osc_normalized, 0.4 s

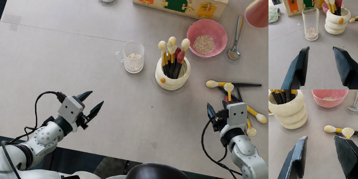R 308 -138 111, 76 41 -50, 42 -90 -10, 39. L 228 201 157, 83 -44 -35, -47 -88 0, 39. Camera 91 54 908, 24 6 -97, 25 -97 0

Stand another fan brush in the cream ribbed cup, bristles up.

[-0.121, -0.236, -0.114, -0.106, 0.104, -0.164, 0.04, 0.000, 0.000, 0.000, 0.000, 0.000, 0.000, 0.06]
